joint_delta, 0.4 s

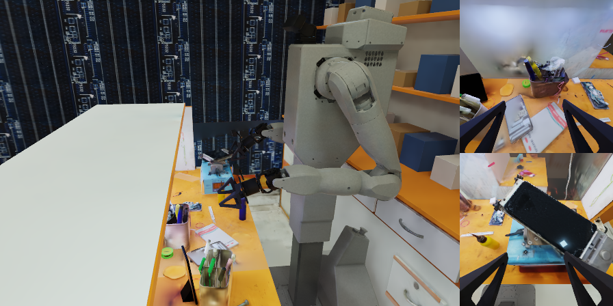R joints 39 -4 -4 136 -5 -46 0, 358 -252 191, 78 -1 -62, 0 -100 0, 89. L joints -30 4 2 -126 5 26 0, 452 234 209, 94 -2 -34, -2 -100 1, 89. Camera 531 1234 752, -10 -93 -34, -99 11 0

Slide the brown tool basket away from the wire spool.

L543508531555552538546470
